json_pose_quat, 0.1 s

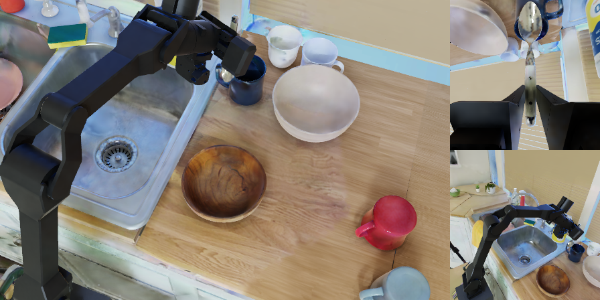R 568 -125 250, 76 -33 -56, 39 92 -1, 11. Camera -33 -339 898, 47 18 -86, 36 -93 0
{"arm": {"position": [0.568, -0.125, 0.250], "rotation": [0.459, 0.173, 0.866, -0.098], "gripper": 0.011}}

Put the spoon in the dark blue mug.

{"arm": {"position": [0.591, -0.135, 0.248], "rotation": [0.521, 0.178, 0.829, -0.096], "gripper": 0.000}}
